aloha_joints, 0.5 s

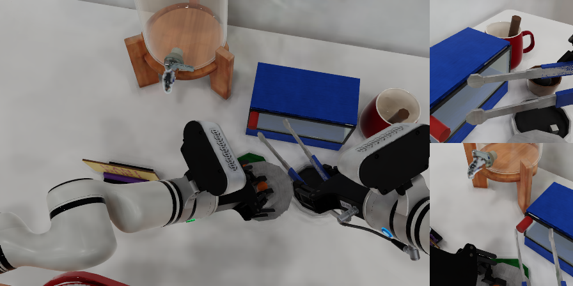R joints 18 67 -131 -123 -136 -45 209, 328 -151 155, 44 41 -80, 61 -79 -6, 44. L joints -27 -113 137 93 154 40 -187, 328 -76 91, 39 -62 -68, -85 -53 0, 17. Camera 115 -27 754, 39 5 -92, 12 -99 0
[-0.464, -1.966, 2.398, 1.621, 2.691, 0.697, -3.265, 0.29, 0.319, 1.175, -2.287, -2.140, -2.370, -0.784, 3.647, 0.74]

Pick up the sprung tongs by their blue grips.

[-0.661, -2.141, 2.378, 1.266, 2.645, 0.537, -3.216, 0.03, 0.285, 0.975, -2.397, -2.002, -2.146, -0.346, 3.321, 0.72]
